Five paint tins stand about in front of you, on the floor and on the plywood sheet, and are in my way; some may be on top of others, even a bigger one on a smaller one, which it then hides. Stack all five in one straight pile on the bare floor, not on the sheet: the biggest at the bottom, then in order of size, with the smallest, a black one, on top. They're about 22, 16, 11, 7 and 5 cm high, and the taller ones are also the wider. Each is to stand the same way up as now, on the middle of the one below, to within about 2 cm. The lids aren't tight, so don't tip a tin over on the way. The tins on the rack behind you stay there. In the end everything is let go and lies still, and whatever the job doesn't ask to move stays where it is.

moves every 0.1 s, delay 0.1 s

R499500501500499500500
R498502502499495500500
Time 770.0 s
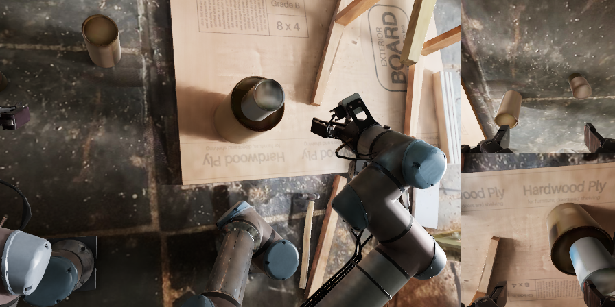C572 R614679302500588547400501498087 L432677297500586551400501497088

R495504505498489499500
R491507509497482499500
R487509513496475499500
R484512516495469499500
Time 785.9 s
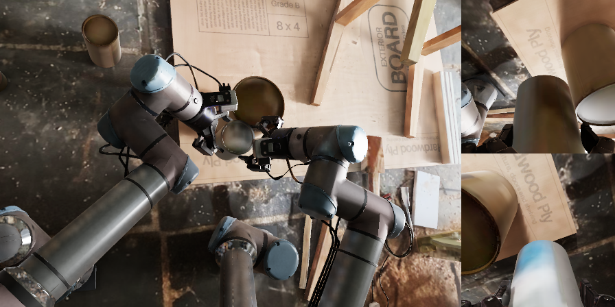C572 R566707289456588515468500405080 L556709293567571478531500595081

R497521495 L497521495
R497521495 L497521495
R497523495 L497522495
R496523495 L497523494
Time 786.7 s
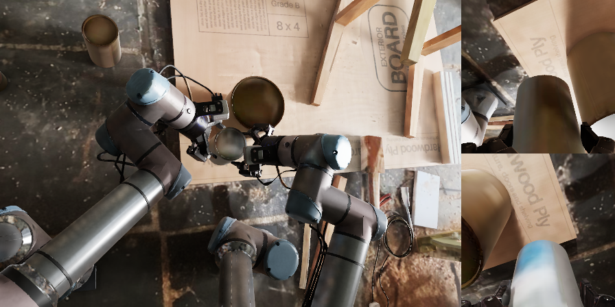C572 R564718287455588515468500405080 L554719290567571478531500595081

R497522495 L497521495
R497523495 L497522495
R496524495 L497523494
R496524494 L497524494
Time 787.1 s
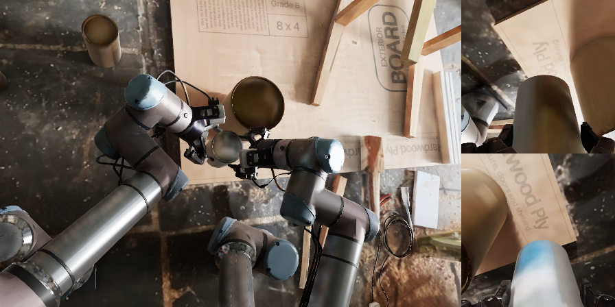C572 R563723286455588515468500405080 L553724289567571478532500595081

R496524494 L497524494
R497521495 L497521495
R497521495 L497521495
R497522495 L497521495
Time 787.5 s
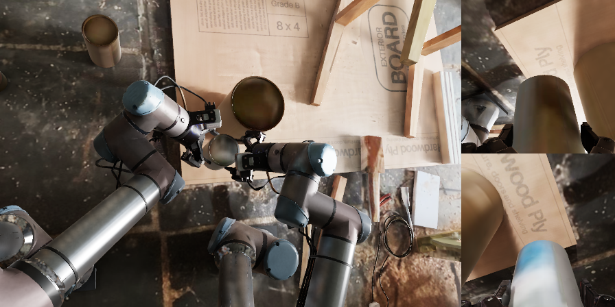C572 R562729284455588515468500405080 L552730288567571478532500595081

R497523495 L497522495
R496523494 L497523494
R496524494 L497524494
R496524494 L497524494
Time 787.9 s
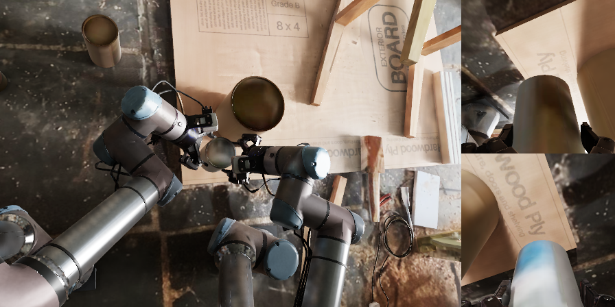C572 R561734283455588515468500405080 L551735286567571478532500595081

R497521495 L497521495
R497521495 L497521495
R497522495 L497521495
R496523495 L497523495
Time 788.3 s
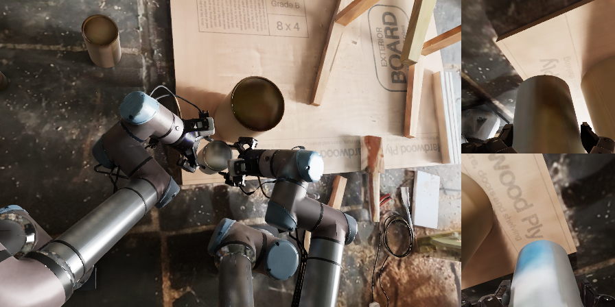C572 R560739282455588515468500405080 L550740285567571478532500595081

R496523494 L497523495
R496524494 L497524494
R496524494 L497524494
R496521495 L497522495
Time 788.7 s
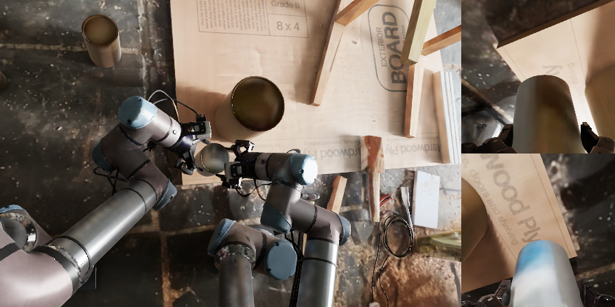C572 R559744280456588515468500405080 L549746284567571478532500595081

R497520495 L497521495
R497519495 L497519496
R498515496 L498515497
R498514497 L498514497
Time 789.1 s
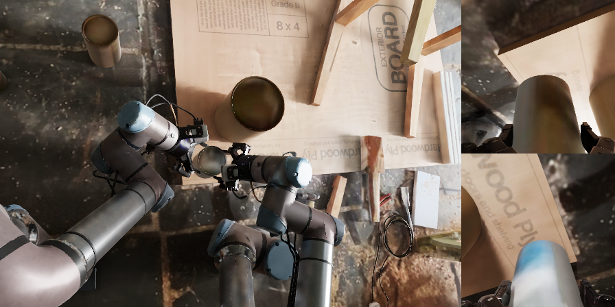C572 R558749279456588515468500405080 L548750282567570478532500595081

R498514497 L498514497
R498513498 L499513498
R498513498 L499513498
R499512498 L499512499
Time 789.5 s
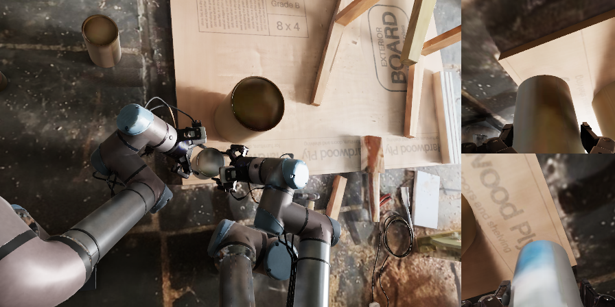C572 R558752278456588515468500405080 L547754282567571478532500595081

R499512498 L500512499
R499511499 L500511499
R499510499 L500510499
R500509499 L500509499
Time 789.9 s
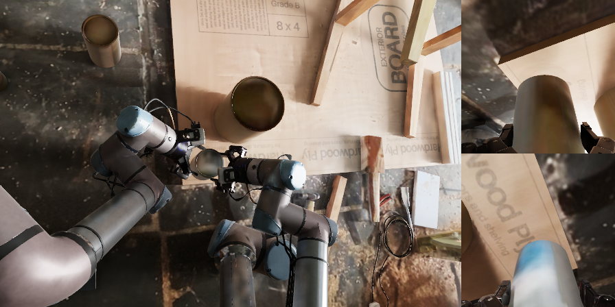C572 R557755278456588515468500405080 L547756281567571478532500595081

R500508499 L500508499
R500508499 L500508500
R500507500 L501507500
R500507500 L501507500
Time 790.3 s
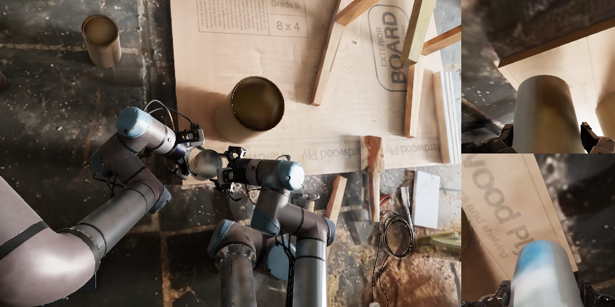C572 R557757278456588515468500405080 L547758281567571478532500595081

R500506500 L501506500
R500505500 L501505500
R500505500 L501505500
R500504500 L501505500
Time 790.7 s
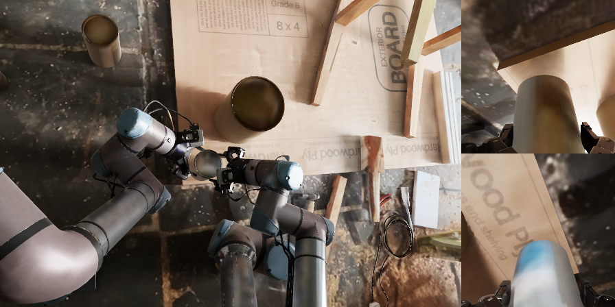C572 R557758278456588515468500405080 L547759281567571478532500595081

R500504500 L501505500
R500504500 L501505500
R500505500 L501505500
R500505500 L500505500
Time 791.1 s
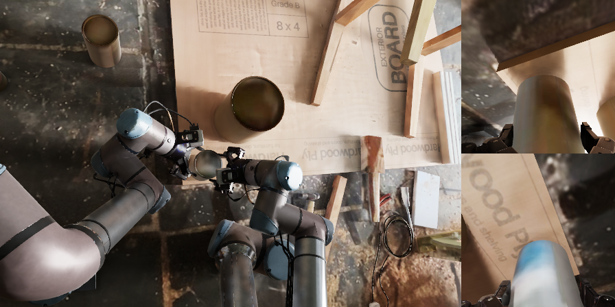C572 R557759278456588515468500405080 L547760281567571478532500595081

R500505500 L500505500
R500505500 L500505500
R500504500 L501504500
R500503500 L501503500
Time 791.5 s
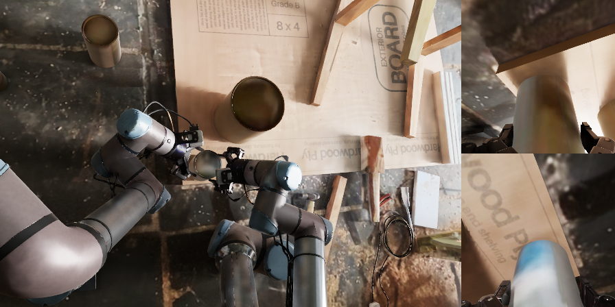C572 R557760278456588515468500405080 L547761281567571478532500595081

R500502500 L501502501
hold
hold
hold
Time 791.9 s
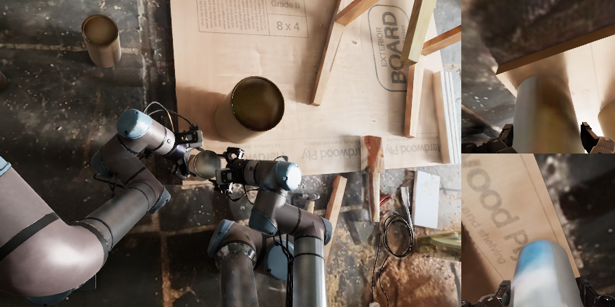C572 R557761278456588515468500405080 L547762281567571478532500595081

R500501500500500500514 L501502500500500500514
R500502500500500500507 L501502500500500500507
R502502500500500500507 L499503501500500500507
R503502499500500500507 L498503501500500500507
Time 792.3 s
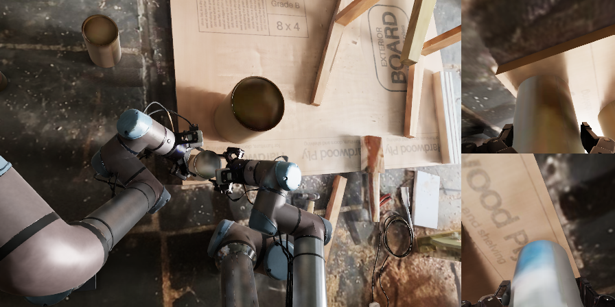C572 R557761278456588515468500405080 L547762281567571478532500595081

R508498498500500500507 L492498503500500500507
R514494496 L487494505
R527481493 L477482511
R538470492 L470470517
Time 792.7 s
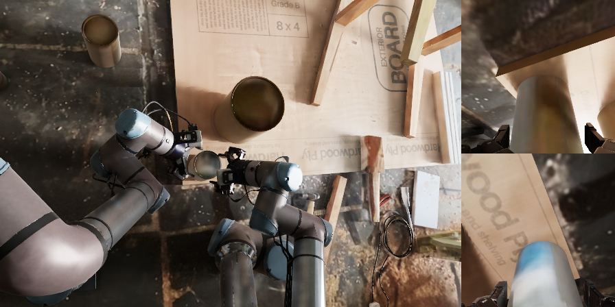C572 R558761277455588515468500405087 L546762281567571478532500595088

R547456494 L474457525
R552447496 L480447533
R553440501 L491440539
R553435504 L500435544
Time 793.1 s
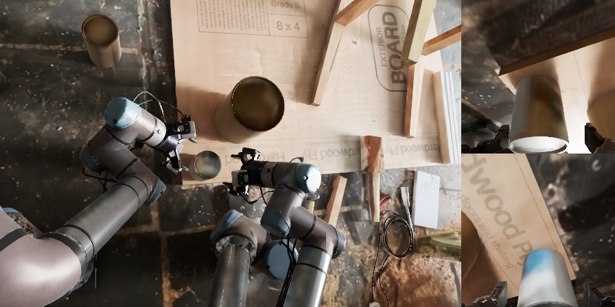C572 R569752276455588515468500405087 L540753287567571477532500595088

R552432507 L507433547
R552431508 L511431549
R551431509 L513430549
R551431509 L514430549
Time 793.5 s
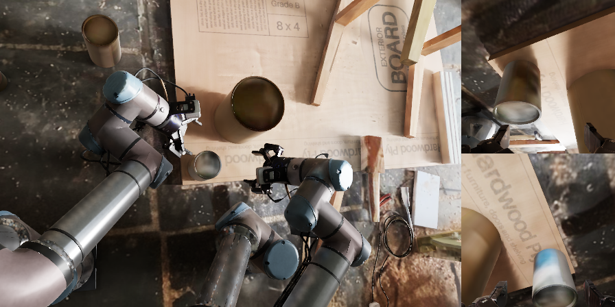C572 R581736277456588515468500405087 L541737297567571477532500595088

R545439508 L512438544
R540448507 L511447538
R528464505 L507464527
R519477503 L504478517
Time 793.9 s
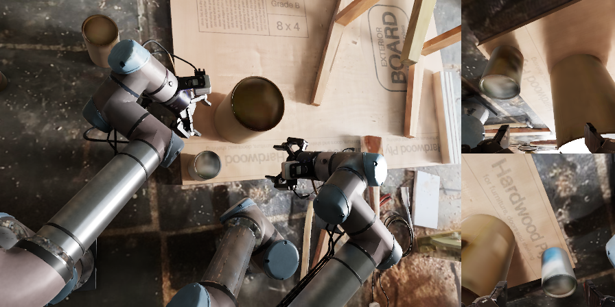C572 R592721279456588515468500405087 L544722308567571478532500595088

R511487502 L502488510
R506494501 L501495505
R504497500 L500498503
R502499500 L500500502
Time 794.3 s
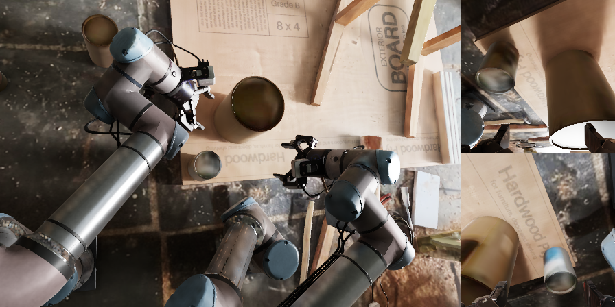C572 R595717280456588515468500405087 L545718311567571478532500595088

L500501502
hold
hold
hold
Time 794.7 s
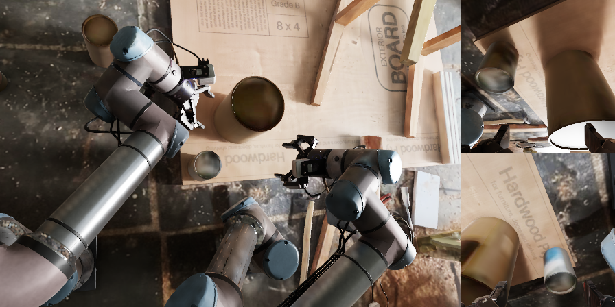C572 R595717280456588515468500405087 L545718311567571478532500595088

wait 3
R503499507501500501500
R511498527502500504500
R521499555504500509500
R531503583505500513500
R536510602505500516500
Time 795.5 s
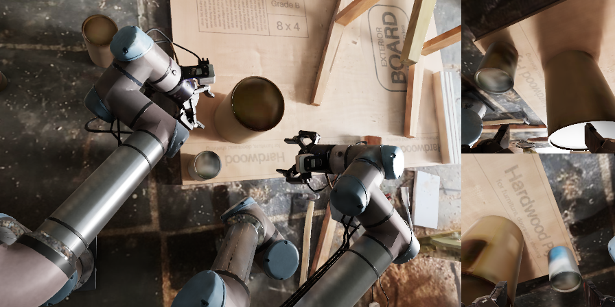C572 R598716285453587516468500405087 L545718311567571478532500595088

R535518605505500516500
R528520590504500514500
R518517563503500510500
R510512539502500506500
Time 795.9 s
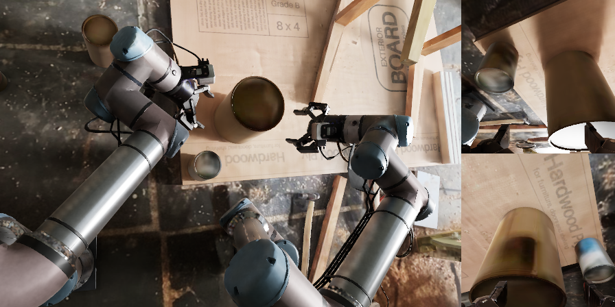C572 R606719309442579519468500405087 L545718311567571477532500595088

R505507521501500503500
R502503510
R501501505
R501500502
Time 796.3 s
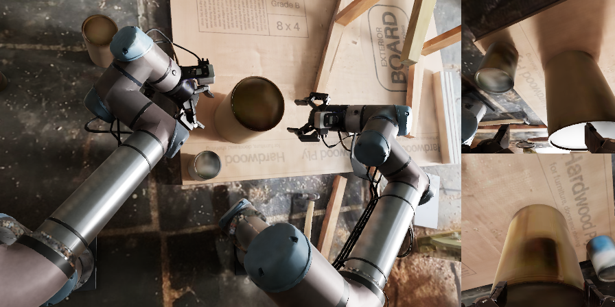C572 R608722316439577520468500405087 L545718311567571478532500595088

hold
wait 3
L505501506
L518503522501500502500
L535507541501500504500
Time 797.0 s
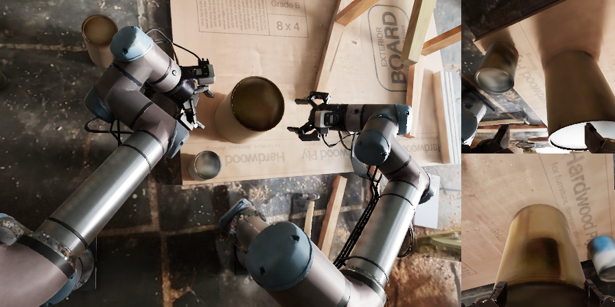C572 R608722316439577520468500405087 L546718312567571478532500595088

L550513557502500507500
L557517563502500508500
L551517555502500507500
L537514539501500505500
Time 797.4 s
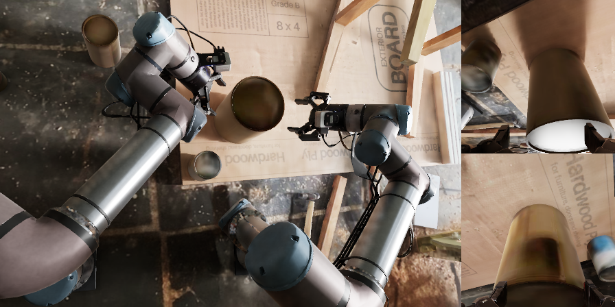C572 R608721316439577520468500405087 L556720323564574479532500595088

L523510524501500503500
L513507513
L506504507
L503503503
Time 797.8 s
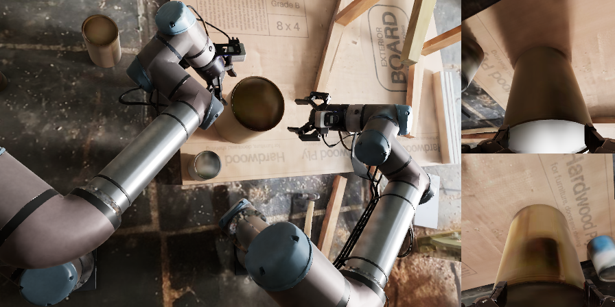C572 R608721316439577520468500405087 L563722330562576480532500595088

L502502502
L501502501
hold
hold
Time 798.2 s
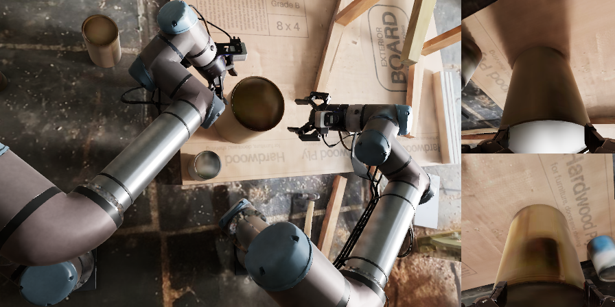C572 R608721316439577520468500405087 L563723331561576480532500595088

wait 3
R499506501 L500505500
R499511501 L500510500
R499516501 L500516500
R499520501 L500520500
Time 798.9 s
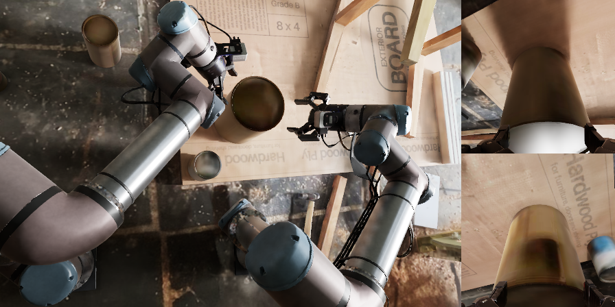C572 R608723316439577520468500405087 L563723331561576480532500595088

R499521501 L501522500
R499522501 L501523500
R498523502 L501523500
R498522502 L501523500
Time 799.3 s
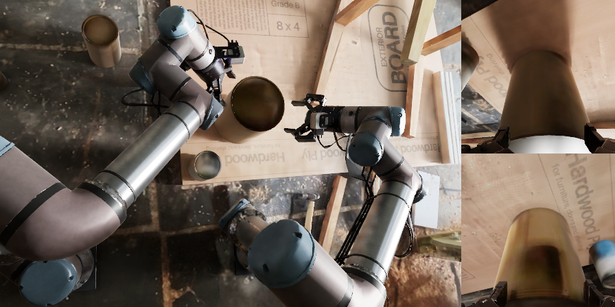C572 R608727316439577520468500405087 L564728331561576480532500595088

R499517501 L501518500
R499516501 L501517500
R499515501 L501516500
R499514501 L501515500
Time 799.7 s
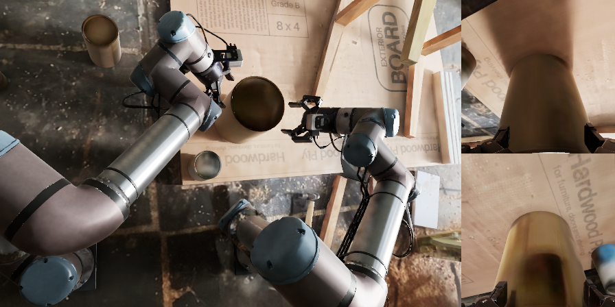C572 R608732317439577520468500405087 L564733331561576480532500595088

R499514501 L501515500
R499514501 L500514500
R499513501 L500513500
R499512501 L500512500
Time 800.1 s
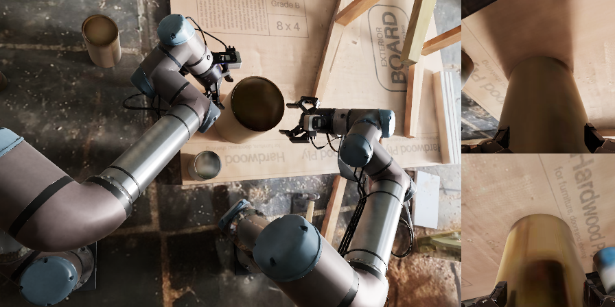C572 R608735317439577520468500405087 L564736331561576480532500595088

R498510501 L502511500
R497509501 L503510499
R496507501 L504508499
R496506501 L504507499
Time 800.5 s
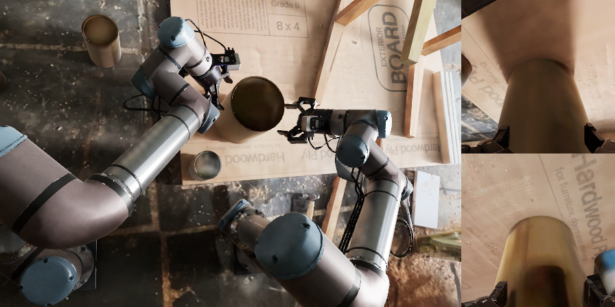C572 R607738317439577520468500405087 L564739331561576480532500595088

R496506502 L504507499
R496505502 L503506499
R497504501 L503505499
R496503501 L503504499
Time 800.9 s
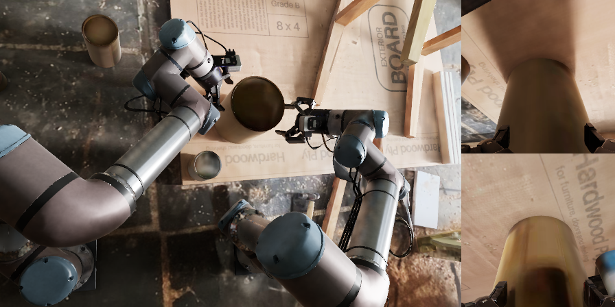C572 R606739317439577520468500405087 L565740331561576480532500595088

R496502501 L503503499
R496502501 L503502499
R496501502 L503502499
R496501502 L504502499
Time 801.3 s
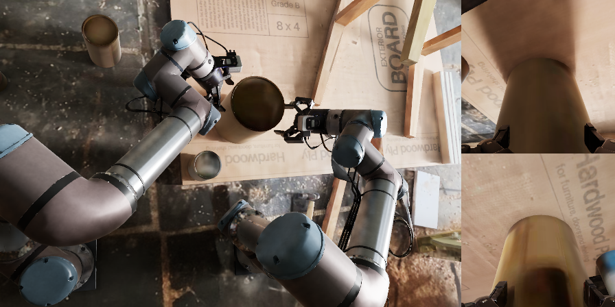C572 R605740318439577520468500405087 L566741331561576480532500595088

R496501502 L504501499
R496501501 L504501499
R496501501 L504501499
R496500501 L504501499
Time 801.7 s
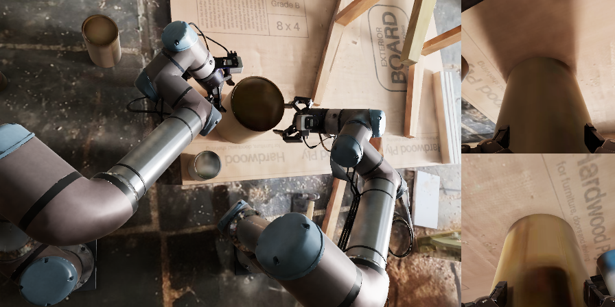C572 R604740318439577520468500405087 L567741330561576479532500595088

R496500501 L505500499
R496500501 L504500499
R497500501 L504500499
R498500501 L502500500
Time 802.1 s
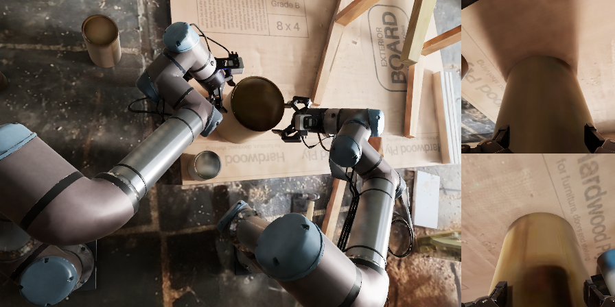C572 R604740318439577520468500405087 L568742330561576479532500595088

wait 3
L501500500
L502499500
R499500500
L502500500
L501500499
R499500500 L501500499
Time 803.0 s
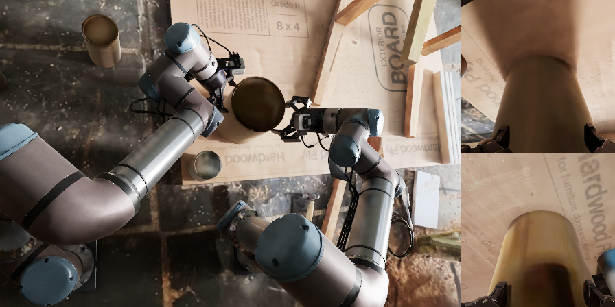C572 R603741318440577520468500405087 L568742330561576480532500595088

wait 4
R499500500
R498500500 L501500499
R498499500
R498499500
R498499500 L502499499
R498498500 L502498499
R498492501 L502492499
R498486501 L502486499
R498476501 L502475499
R498467501 L502465499
R498472500 L502468499
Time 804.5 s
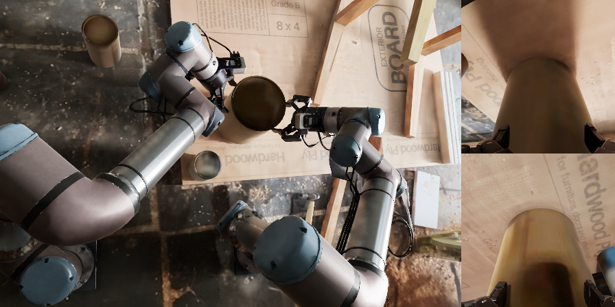C572 R603738319440577520468500405087 L568740330561577479531501595088

R498479500 L502475498
R498487500 L502483498
R498492500 L502488498
R498495500 L503491499
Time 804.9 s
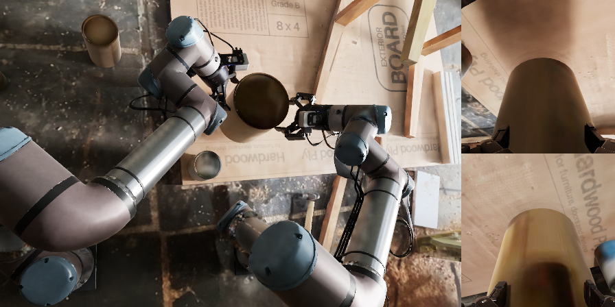C572 R603733319440577520468500405087 L568735330561577480531500595088

R498497500 L503493499
R498498501 L503494499
R498498500 L503494499
R498498500 L503494499
R493496500 L498492498
R489493500 L494489498
R476485501 L480480498
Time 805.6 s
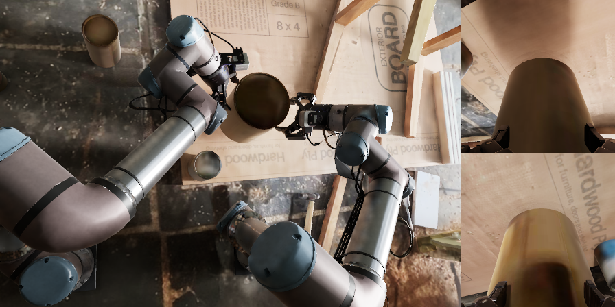C572 R603732319440577521468500405087 L568734330561577480531500595088

R464477501 L468473498
R449468501 L454464498
R439461501 L444458498
R432456500 L436453498
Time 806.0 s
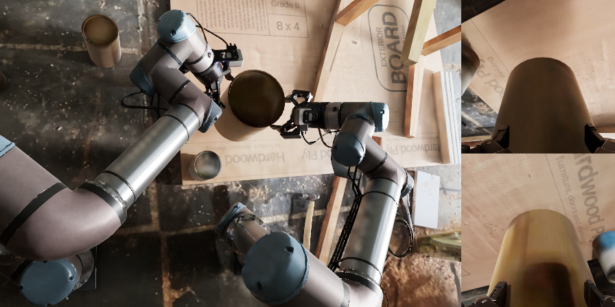C572 R596728319440577520468500405087 L561729330561577480531500595088

R428453500 L432451498
R426452500 L430449497
R425451500 L429449497
R429453500 L433451497
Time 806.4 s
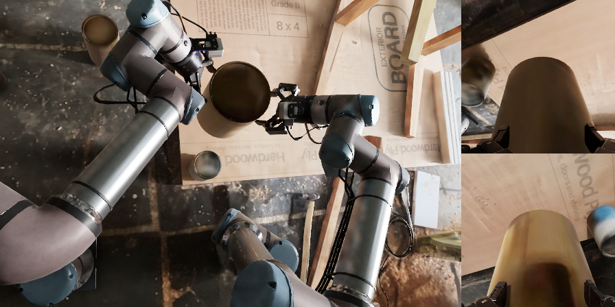C572 R579717319440577520468500405087 L545719331561577480531500595088

R434455501 L438454498
R447463501 L451462498
R458471501 L462469498
R472480501 L476478498
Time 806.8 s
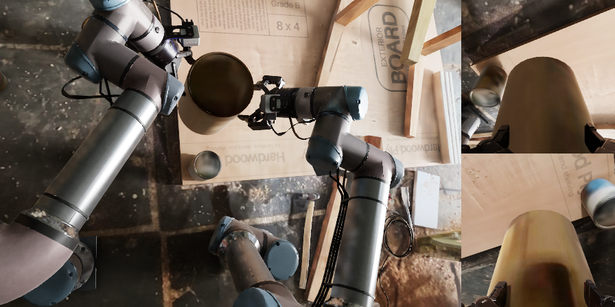C572 R564708319440577520468500405087 L530709331561577480531500595088

R482487501 L486485498
R490491501 L494489498
R494494501 L498492498
R496495501 L500494498
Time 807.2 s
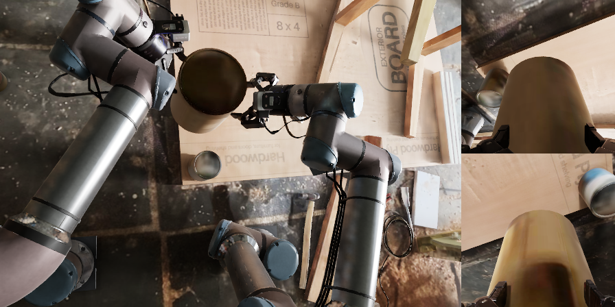C572 R559705319440577520468500405087 L525706331561577480531500595088

R497496501 L501494498
R498496501 L501495498
R498496501 L502495498
R493500501 L497499498
R488504501 L492502498
R484508501 L488506498
R481511501 L485509498
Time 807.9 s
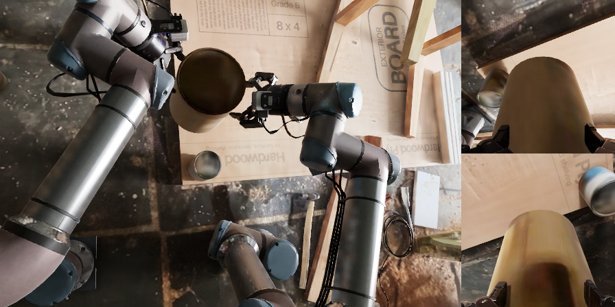C572 R558705319440577520468500405087 L524706331561577480531500595088

R479513501 L483511498
R479513501 L483511498
R480512501 L484510498
R480512501 L484510498
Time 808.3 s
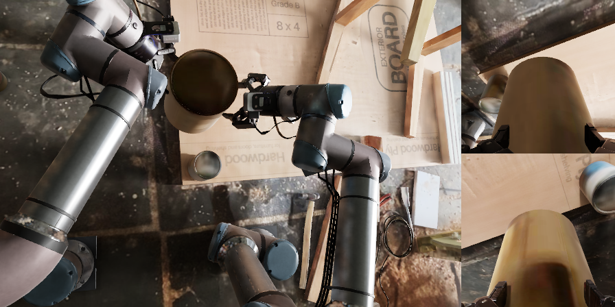C572 R554708319440577520468500405087 L520710331561577480531500595088

R480512501 L484510498
R480513501 L484511498
R479514501 L483511498
R479514500 L483511497
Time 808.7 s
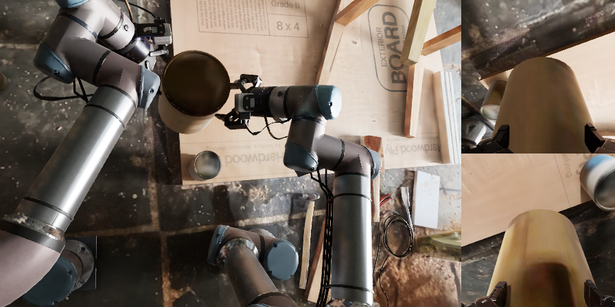C572 R550711319440577520468500405087 L516713331561577480531500595088

R479514500 L483512497
R481513500 L485510497
R481512501 L485510498
R481513501 L484510498
